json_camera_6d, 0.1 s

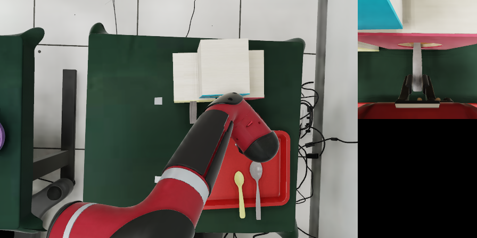R 197 -9 1000, -2 -29 96, 100 -2 1, 15. Camera 1050, 1 2 -100
{"arm": {"position": [0.197, -0.009, 1.000], "rotation": [-0.018, -0.958, -0.287, 1.000, -0.024, 0.015], "gripper": 0.015}}

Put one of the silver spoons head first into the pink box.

{"arm": {"position": [0.196, -0.010, 1.000], "rotation": [-0.019, -0.957, -0.289, 1.000, -0.024, 0.014], "gripper": 0.000}}
